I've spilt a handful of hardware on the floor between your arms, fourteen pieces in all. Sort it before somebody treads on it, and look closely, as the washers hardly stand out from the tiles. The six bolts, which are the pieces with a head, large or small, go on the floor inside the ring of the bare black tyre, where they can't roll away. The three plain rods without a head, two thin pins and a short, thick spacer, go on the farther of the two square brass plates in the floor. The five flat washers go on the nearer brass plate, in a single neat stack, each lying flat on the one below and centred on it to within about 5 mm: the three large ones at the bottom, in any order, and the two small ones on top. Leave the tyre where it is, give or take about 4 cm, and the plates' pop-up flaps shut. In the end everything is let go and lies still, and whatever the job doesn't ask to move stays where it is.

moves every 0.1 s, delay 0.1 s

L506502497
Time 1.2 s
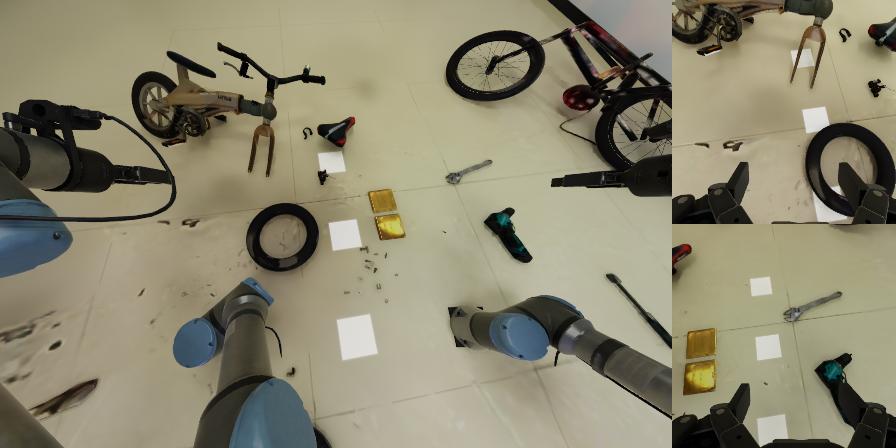C568 R651600314502587549600498500087 L394602315501589546600499500088

L512505495499500500500
L533513487497500500500
L548519480495500500500
L566524473494500500500
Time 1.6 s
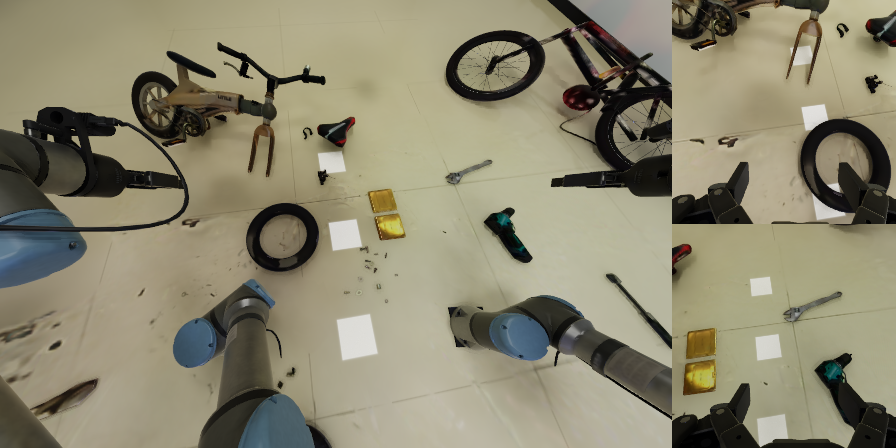C568 R651600314502587549600498500087 L401605312501590544600499500088

L571527470494500500500
L575529469493500500500
L574529468493500500500
L575528469493500500500
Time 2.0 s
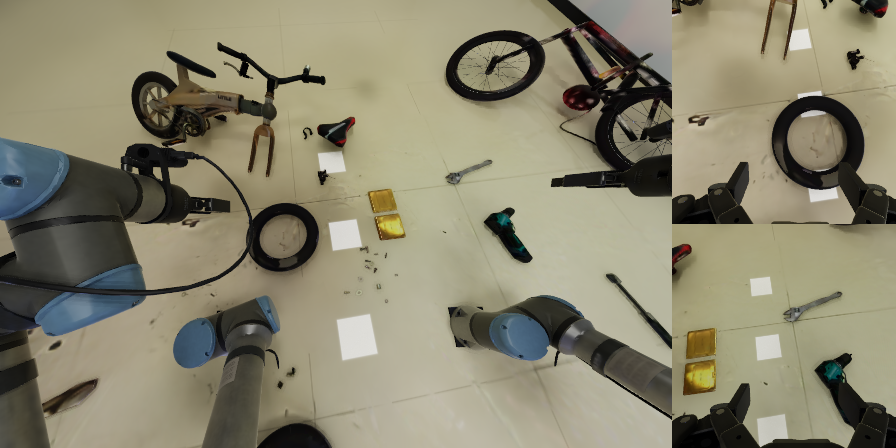C568 R651600314502587549600498500087 L427615300500593537600500500088

L575529469494500500500
L575529469493500500500
L575529468493500500500
L575529469493500500500
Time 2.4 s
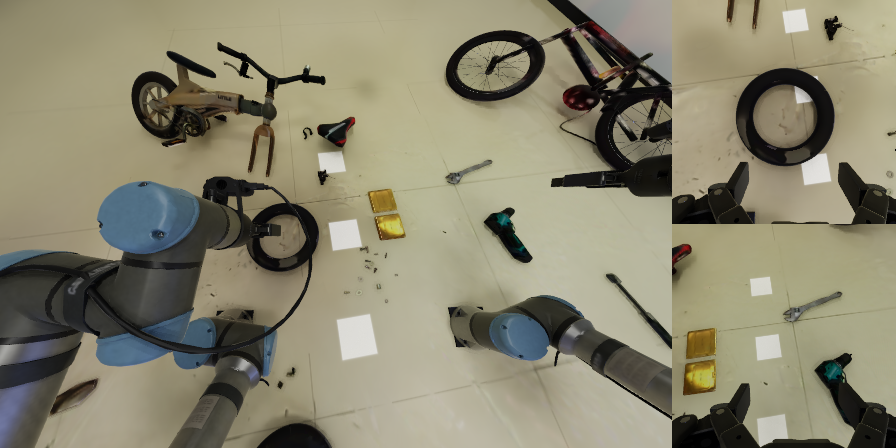C568 R651600314502587549600498500087 L455625288500596529600500500088

L575528469494500500500
L575528469493500500500
L575528469493500500500
L576528469493500500500
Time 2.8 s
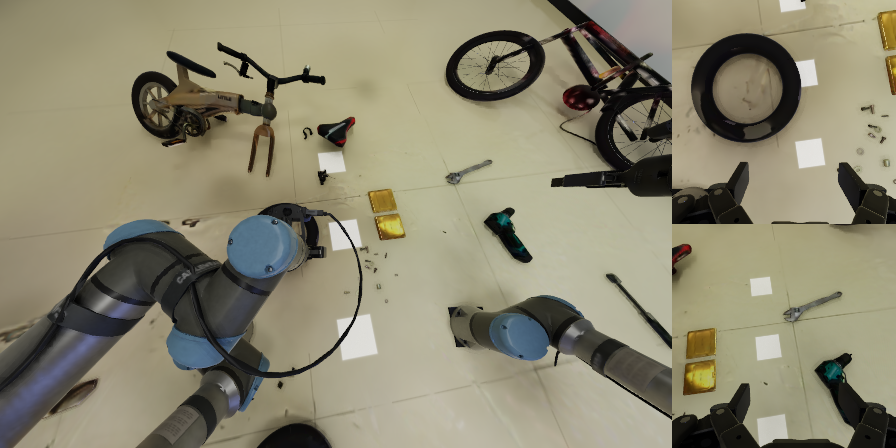C568 R651600314502587549600498500087 L482636275500598520600500500088

L576528469494500499500
L576528469493500499500
L575528469493500500500
L575527469493500500500
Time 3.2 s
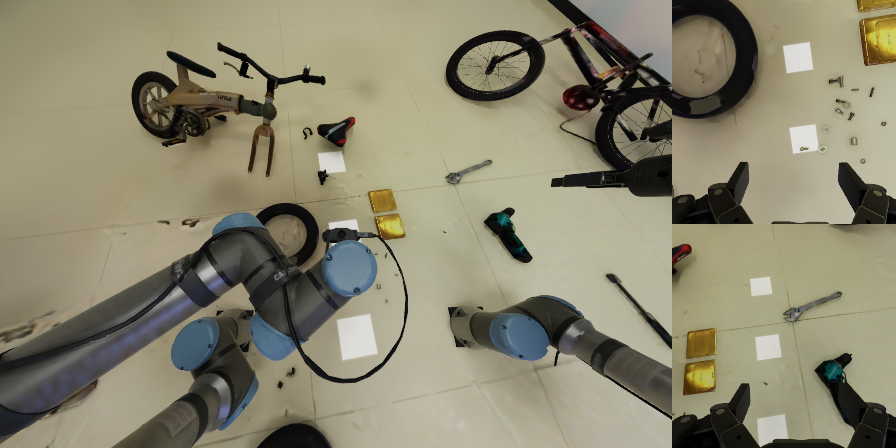C568 R651600314502587549600498500087 L510647263500599511600500500088

L576528468494500500500
L570526471494500500500
L564524473494500500500
L543516482496500500500
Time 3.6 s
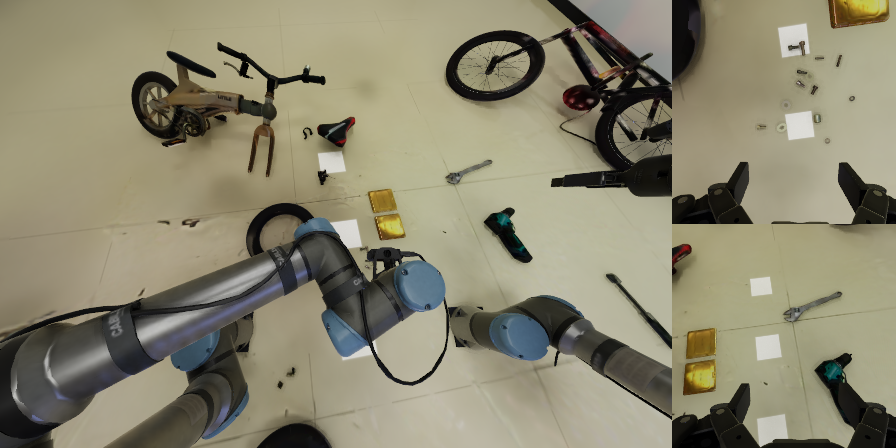C568 R651600314502587549600498500087 L536656251500600503600500500088

L528511488
L511504496
L505502498
hold
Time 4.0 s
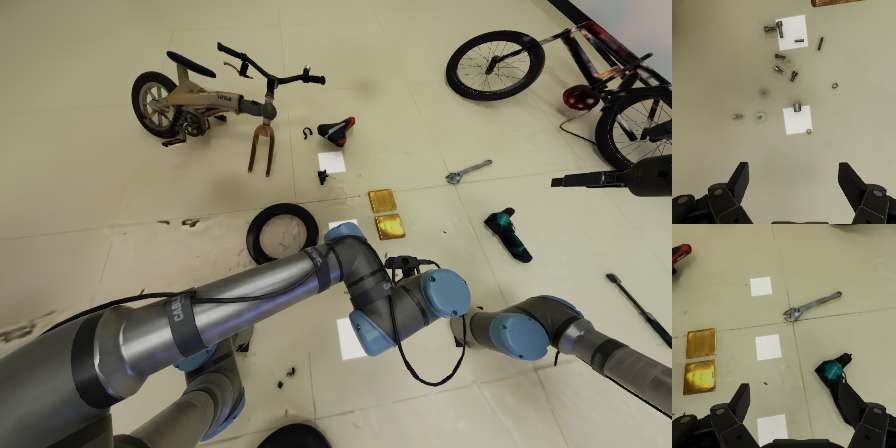C568 R651600314502587549600498500087 L545660247499600501600501500088

hold
L500503502499501500460
L500507505499502500460
L500521515499507500460
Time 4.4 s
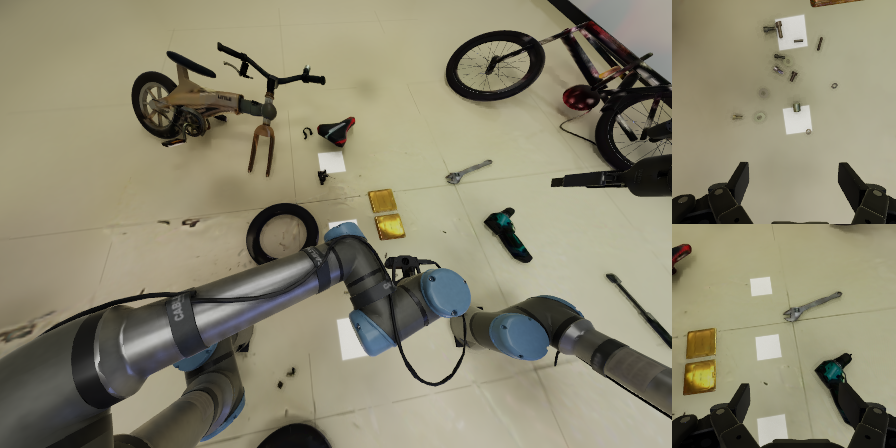C568 R651600314502587549600498500087 L545661247500600500600500499079

L500532522500511500460
L500542529500514500466
L500545531500515500474
L500548533500516500486
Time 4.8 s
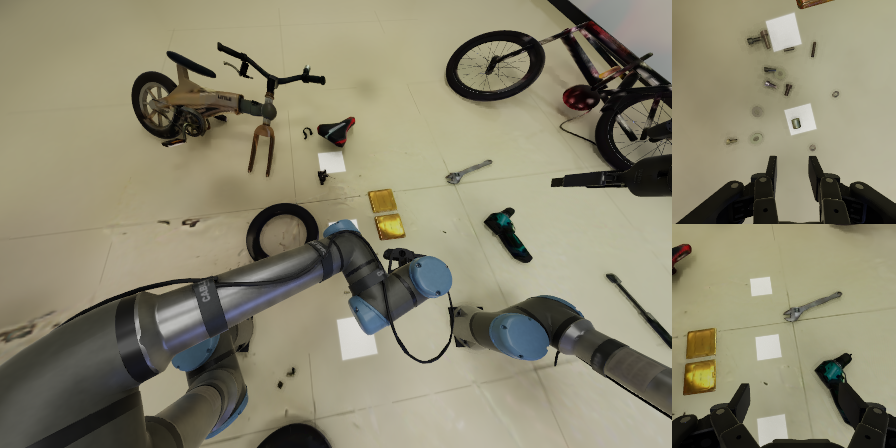C568 R651600314502587549600498500087 L546674257500600500598500483021

L500548533500517500500
L499544531500515500500
L499541528500514501500
L499528519500509501500
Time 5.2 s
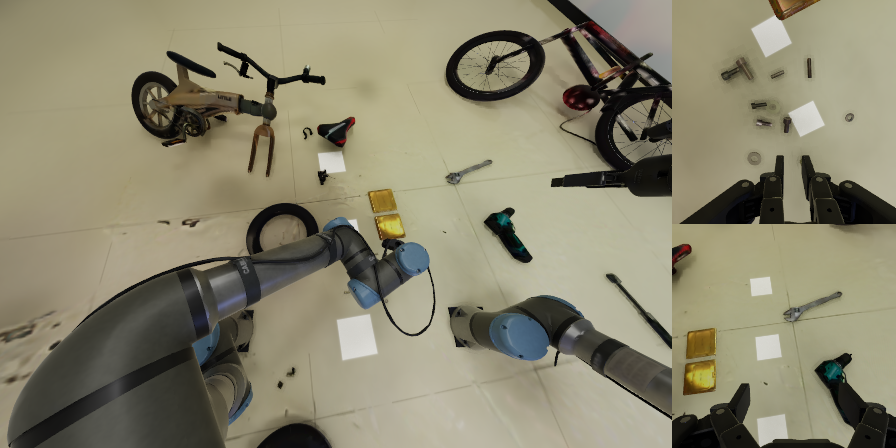C568 R651600314502587549600498500087 L546689267500600500594500465021

L500518512500506500500
L500506506
L500504502
hold
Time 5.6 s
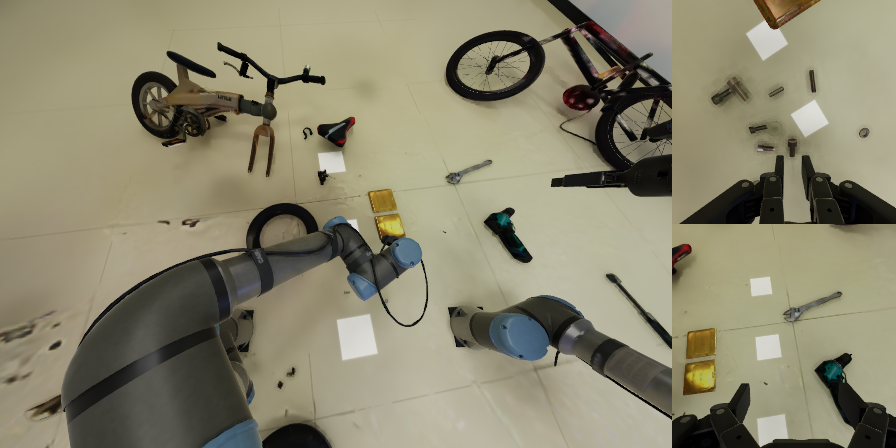C568 R651600314502587549600498500087 L546695272500600500591500459021

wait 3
L501503501500497500500
L502505503500494500500
L503508504500491500500
L504509505500491500500
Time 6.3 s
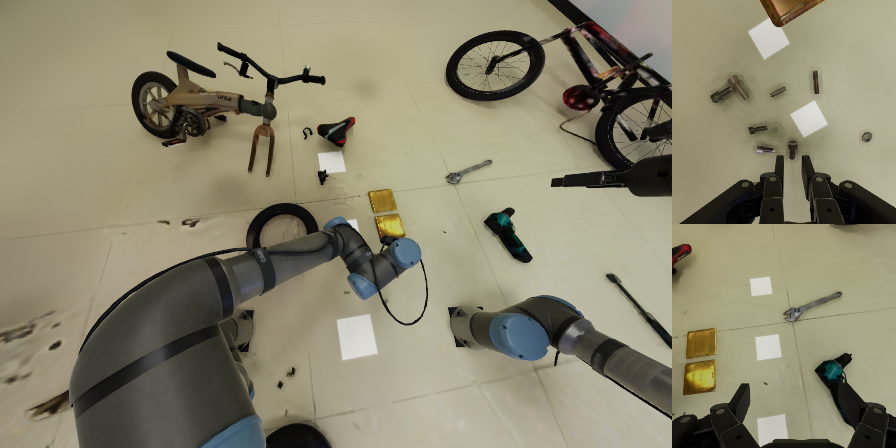C568 R651600314502587549600498500087 L547697272500600500593500464021

L503511504500494500500
L502512502
L500509501
L499507500
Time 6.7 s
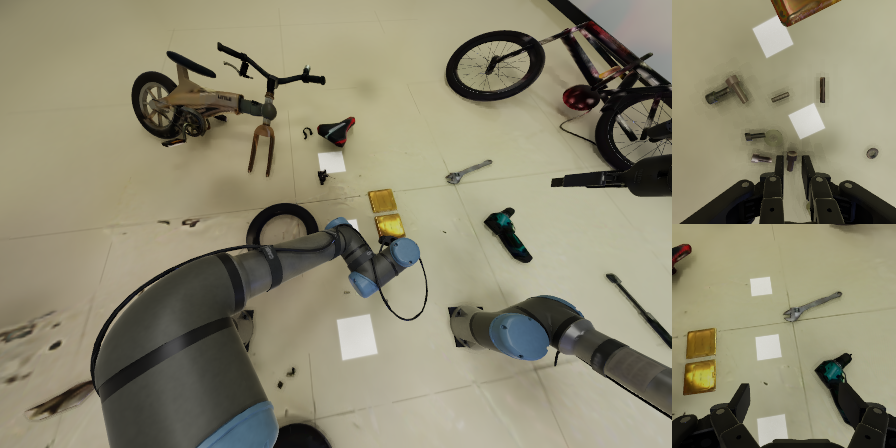C568 R651600314502587549600498500087 L548700273500600500595500469021

L500503500
L500503501
hold
hold
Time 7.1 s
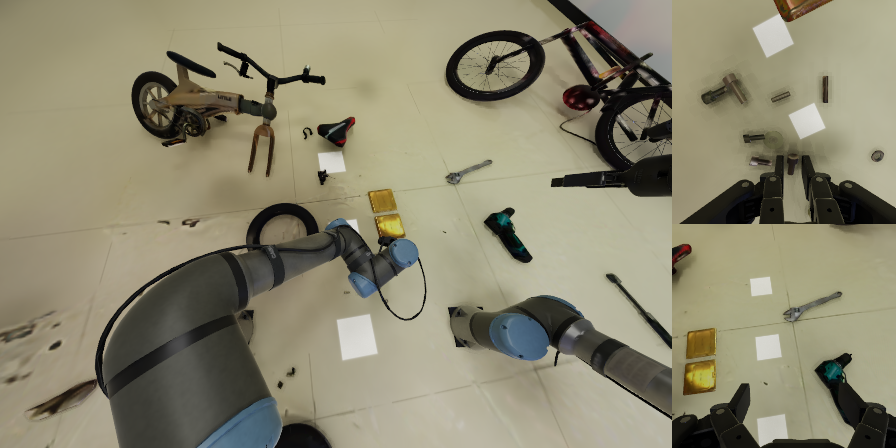C568 R651600314502587549600498500087 L548702273500600500595500469021

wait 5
L500501500
hold
hold
hold
L500501499
L500502499
hold
hold
L500501500
hold
hold
hold
L500500500
hold
hold
hold
L500500500500500500479
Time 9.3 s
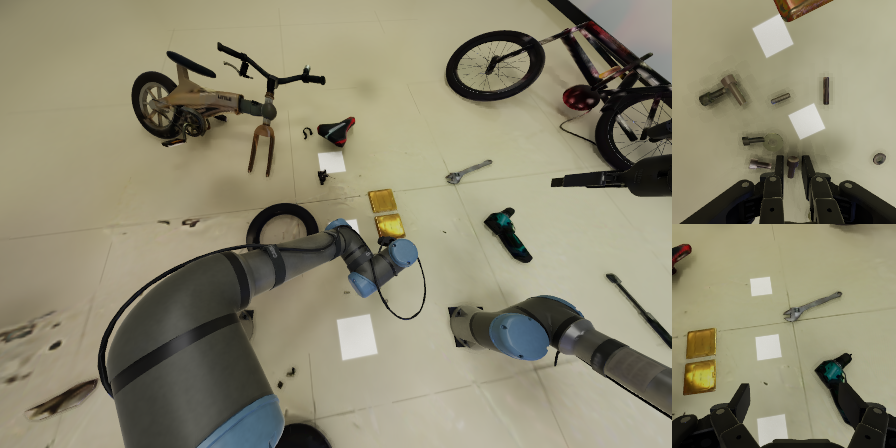C568 R651600314502587549600498500087 L548702273500600500595500469021

L500500501500500500479
L500500501500500500480
L500500501500500500490
L500498500500500500490
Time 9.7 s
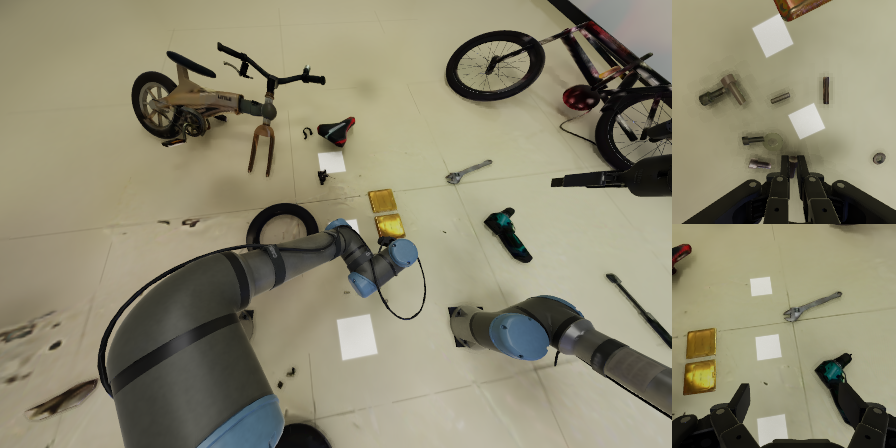C568 R651600314502587549600498500087 L548702273500600500595500469011

L500498501500500500490
L500498500
L501498501
L501498501
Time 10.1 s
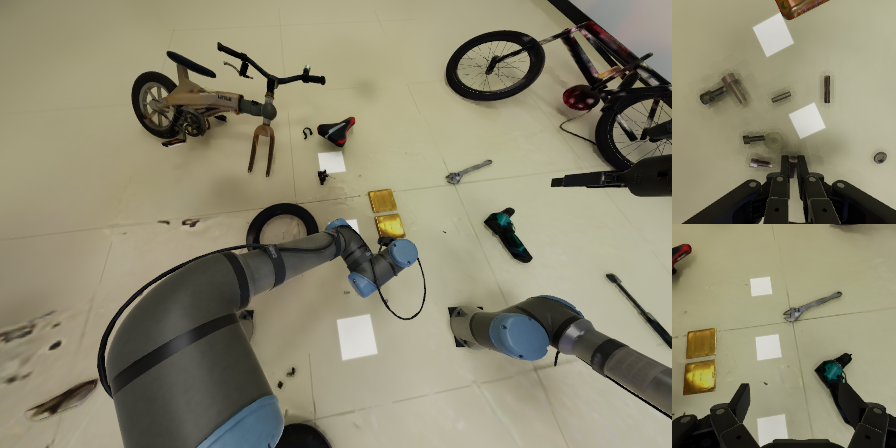C568 R651600314502587549600498500087 L547702273500600500595500469011

L501498501
L501498501
L501498501
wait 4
L500495500
L500491500
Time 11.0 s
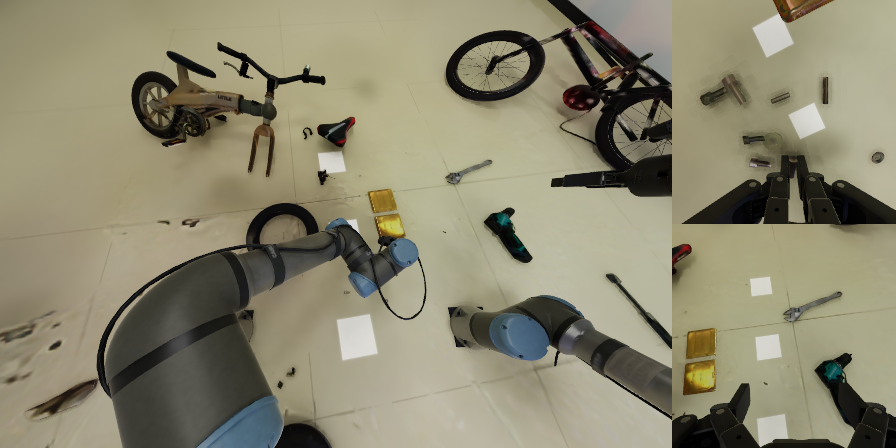C568 R651600314502587549600498500087 L548702273500600500595500469011

L497475502
L494464503
L477456509500503500490
L463458514500506500490
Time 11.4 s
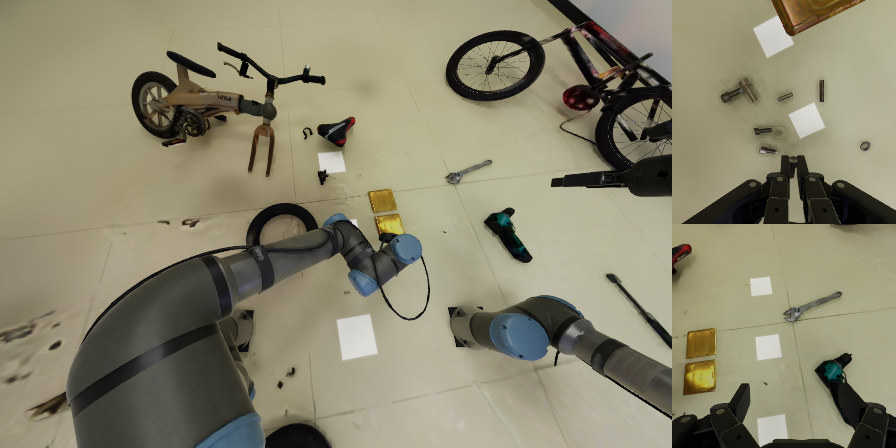C568 R651600314502587549600498500087 L546692274500600500595500469011

L442472521500509500490
L433485524500510500490
L426496526500510500490
L427498527500510500490
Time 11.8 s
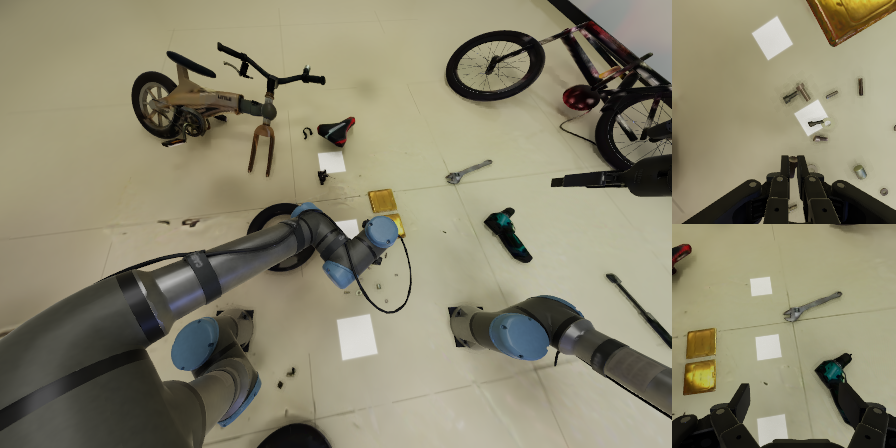C568 R651600314502587549600498500087 L526682282500600500591500459011

L427501527500511500490
L427501527500511500490
L426501527501511500490
L426501527501510500490
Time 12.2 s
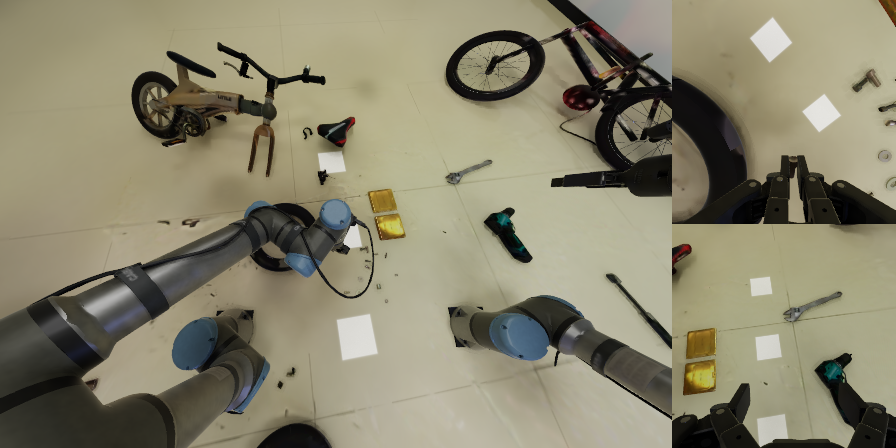C568 R651600314502587549600498500087 L496682295501600500584500445011

L426501526500510501490
L426501526500510501490
L426501526500511501490
L426502527500511500490
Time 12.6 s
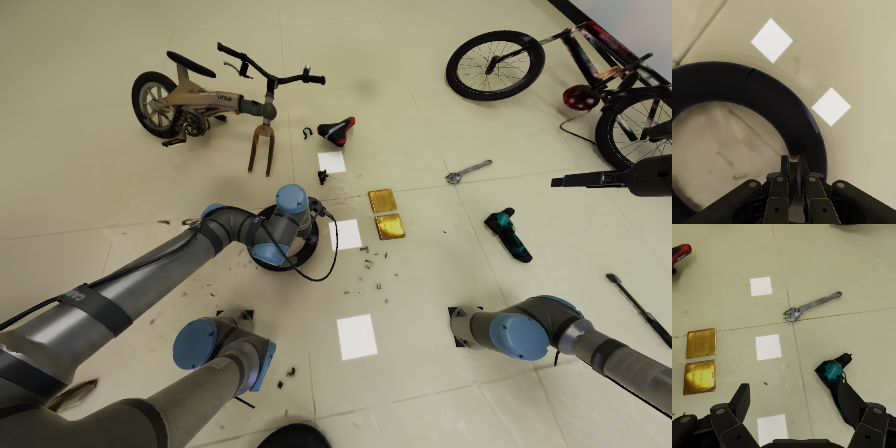C568 R651600314502587549600498500087 L472682304500600501577500436011

L428508526499511500490
L430514525499510500490
L444527519500508500490
L457536514500506500490
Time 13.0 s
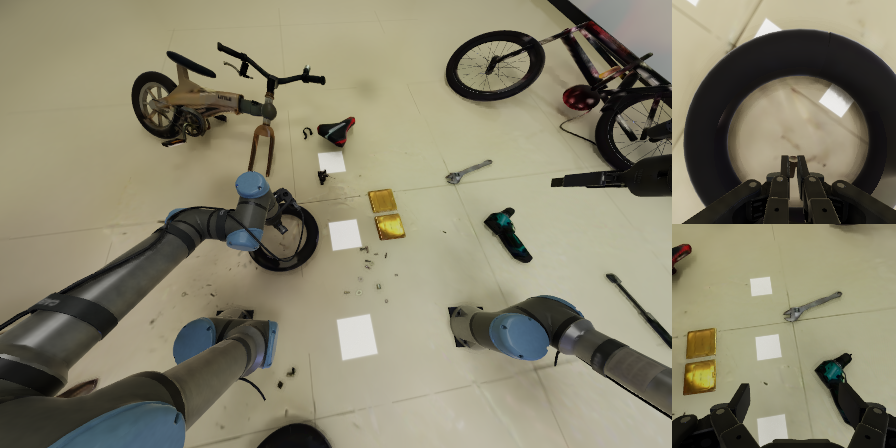C568 R651600314502587549600498500087 L446685315500600500567500426011

L478540506500503500490
L489537503
L499526499
L499517499
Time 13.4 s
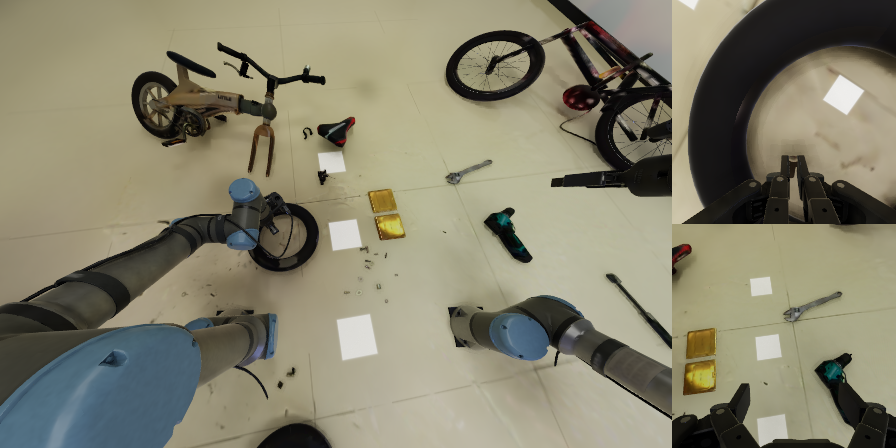C568 R651600314502587549600498500087 L438697318500600501564501423011

L500509498
L500507498
L501504498499500500514
L501503499499500500514
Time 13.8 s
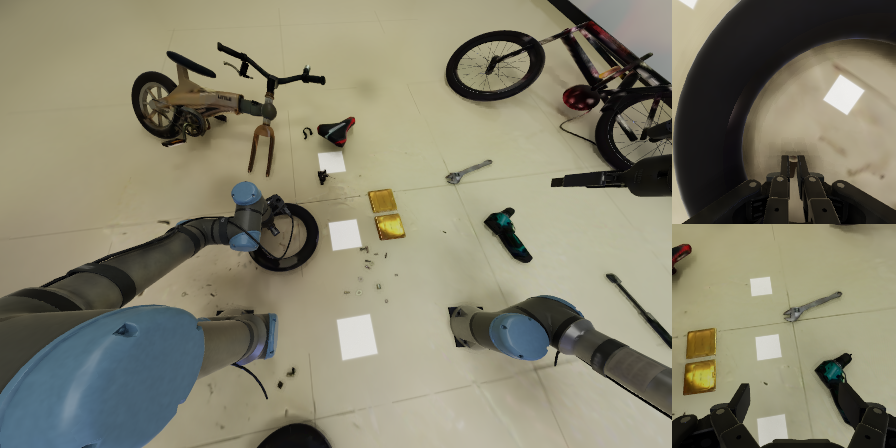C568 R651600314502587549600498500087 L438701318500600501564501423011

L501502499499500500514
L500501500500500500505
hold
hold
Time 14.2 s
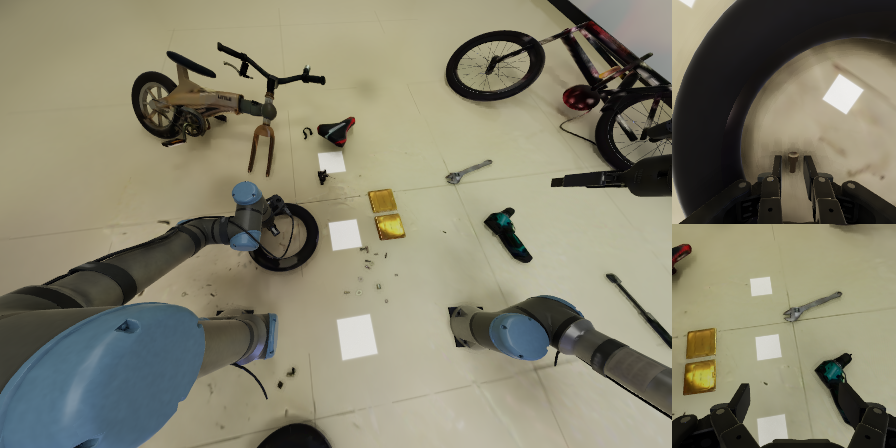C568 R651600314502587549600498500087 L438701318500600501564500423025

L501501498
L500501499
hold
hold
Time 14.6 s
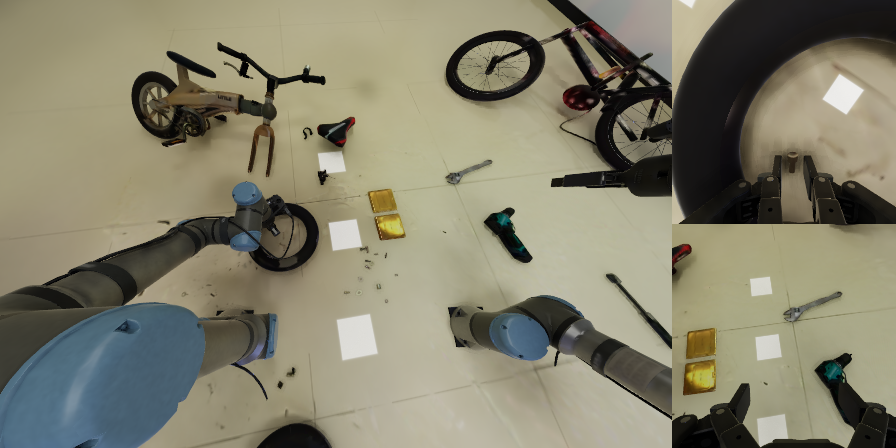C568 R651600314502587549600498500087 L438701318500600500564500423025

L500495500
L500490500
L504473500
L507460500500501500500
L526455496500505500500
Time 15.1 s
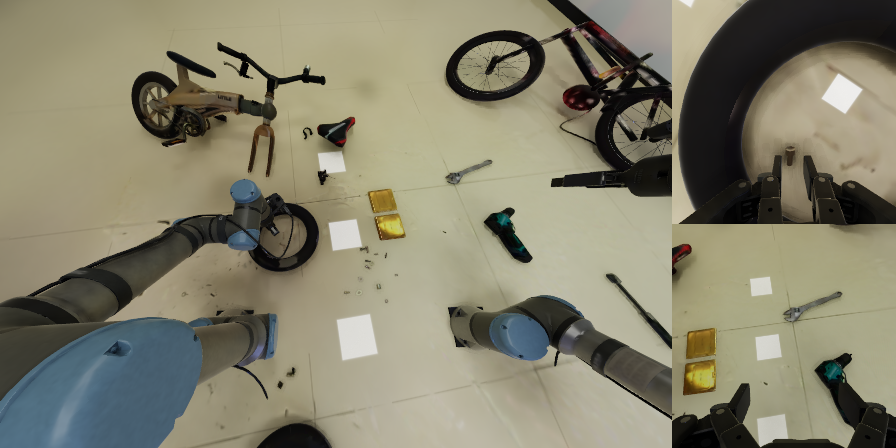C568 R651600314502587549600498500087 L439693317500600500564500423025

L541459492500508500500
L563474488501511500500
L571485486501512500500
L579496484500513500500
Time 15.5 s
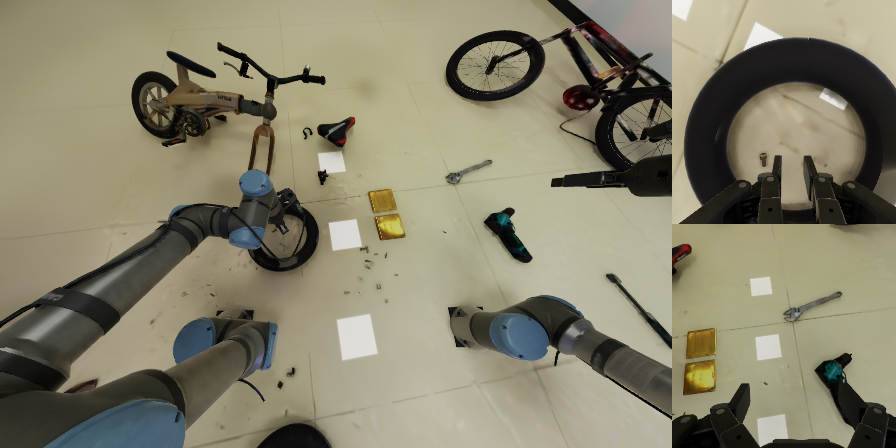C568 R651600314502587549600498500087 L455683314500600500556500417025

L579498484500513500500
L579500484500514500500
L579500484500514500500
L579499484500514500500
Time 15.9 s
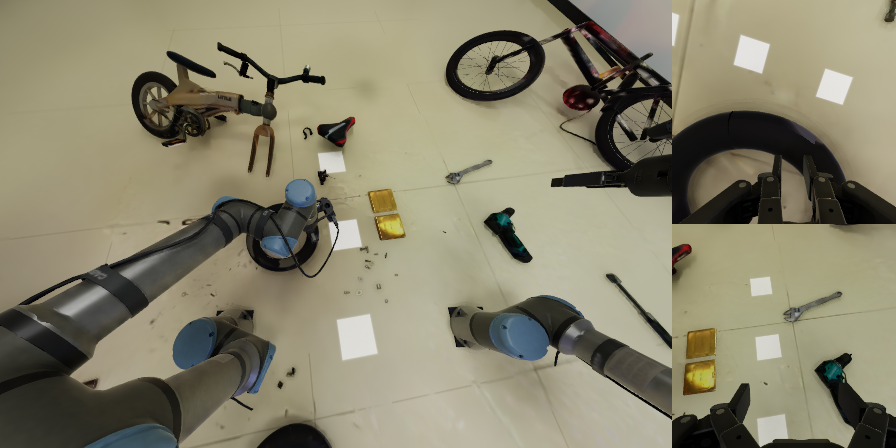C568 R651600314502587549600498500087 L484682307500600500540500409025

L579499483500513500500
L579500483500513500500
L578500484500513500500
L566505486500511500500
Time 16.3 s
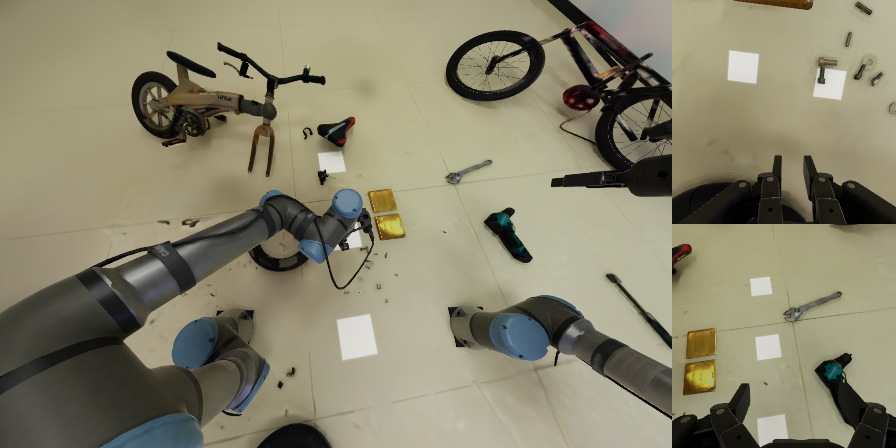C568 R651600314502587549600498500087 L513682300500600500524500403025

L555510488500510500500
L532521493500506500500
L518527497500503500500
L504524500
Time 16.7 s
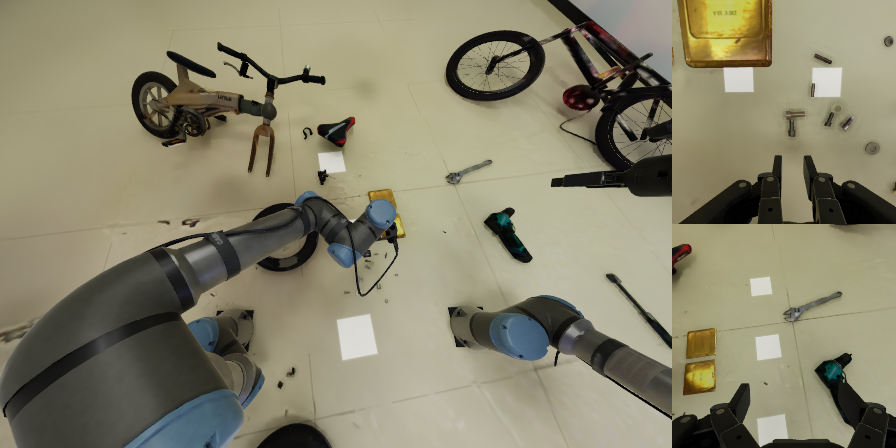C568 R651600314502587549600498500087 L531687296500600500513500401025

L502516499
L500507499
L500503499
hold
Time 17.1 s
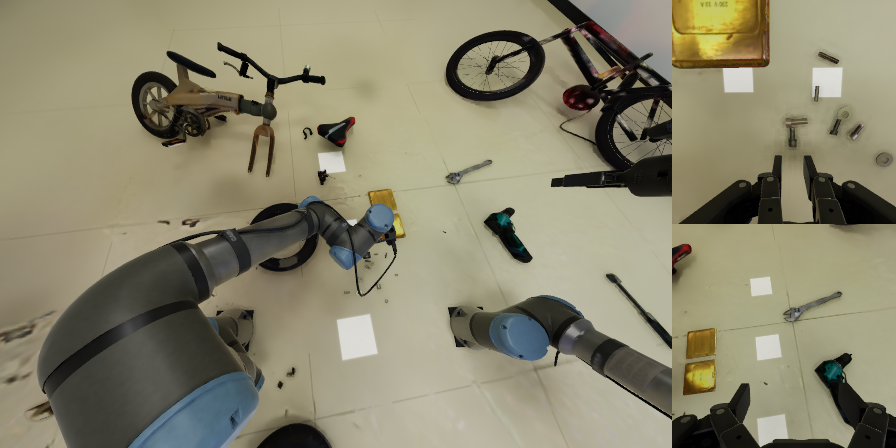C568 R651600314502587549600498500087 L531692296500600500513500401025

hold
L503505500500499500500
L506510500500497500500
L509516500500496500500
L510517501500496500500
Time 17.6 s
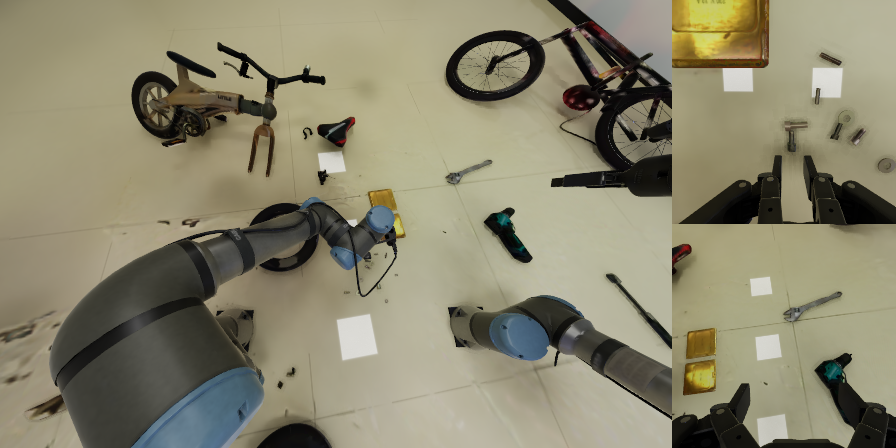C568 R651600314502587549600498500087 L532695296500600500515500401025

L507517501
L503514501
L501509501
L500507500
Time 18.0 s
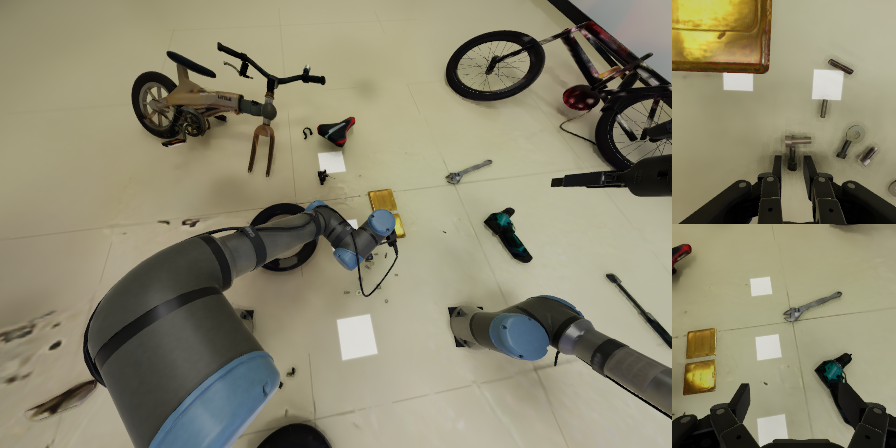C568 R651600314502587549600498500087 L534701296500600500518500402025

L500504500
L500503500
L501501500500500500476
L501501500500500500476
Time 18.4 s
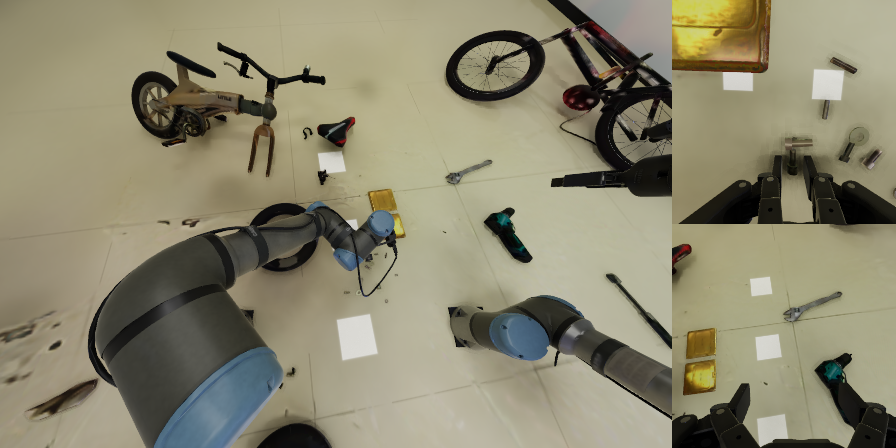C568 R651600314502587549600498500087 L534702296500600500518500402024

L501500500500500500476
L501500501500500500490
L501500501500500500490
L500500500500500500490
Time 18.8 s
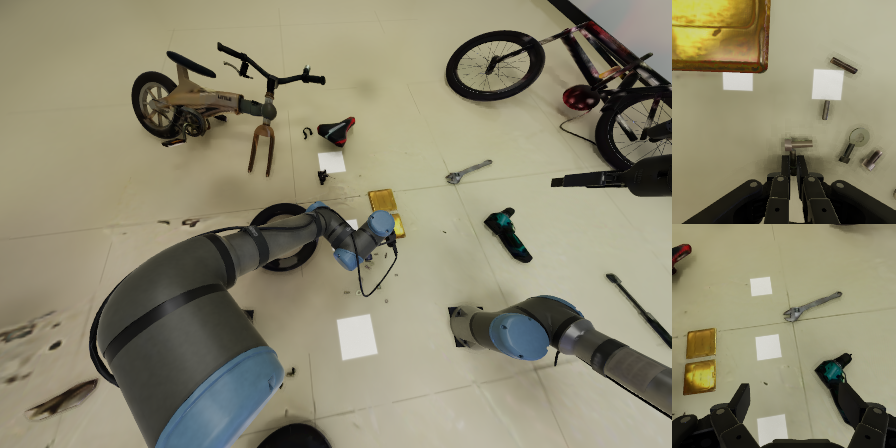C568 R651600314502587549600498500087 L535702296500600500518500402010

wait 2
L500494500
L500489500
L496472501500498500490
L492459503
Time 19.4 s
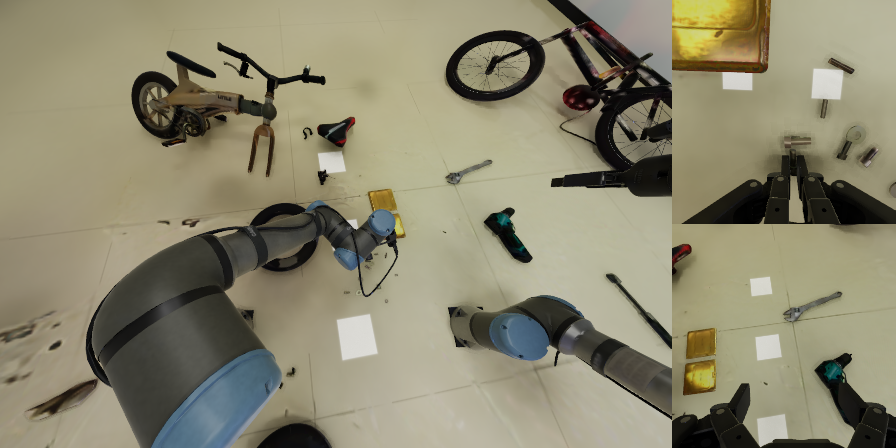C568 R651600314502587549600498500087 L534700296499600499518500402010

L473452509501492499490
L457456513501487499490
L436471517500480500490
L427485519500478500490
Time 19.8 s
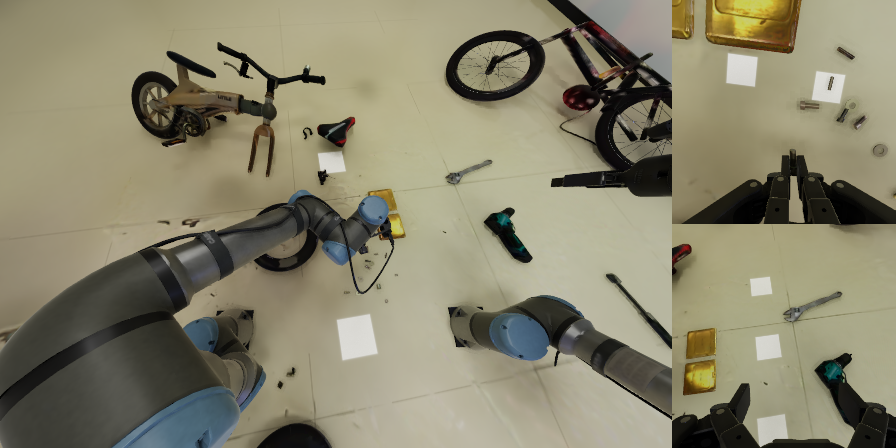C568 R651600314502587549600498500087 L523685299500600500530500405010

L420496521500477500490
L421498521501477500490
L422499521500477500491
L421499521500476500491
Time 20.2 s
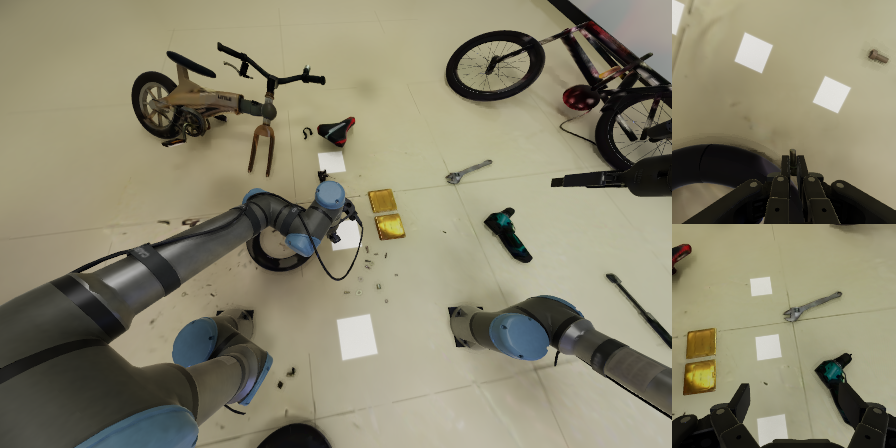C568 R651600314502587549600498500087 L495682307500600500556500417010

L421504521500477500490
L423510520500477500490
L436524517501481500490
L449534514501485500491
